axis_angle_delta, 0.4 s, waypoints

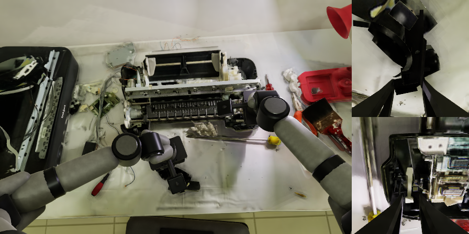R 488 -181 37, 1 0 -100, 99 10 1, 22. L 341 60 38, 0 0 -100, -42 91 0, 38. Camera 153 -30 888, 36 9 -93, 8 -99 -6

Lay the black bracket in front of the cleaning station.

right position: 0.1 0.1 3.6; rotation: 0.45 -0.47 0.76 0.5; gripper: 2.3
left position: 0.0 0.0 0.0; rotation: -0.64 -0.62 0.45 0.4; gripper: 2.8
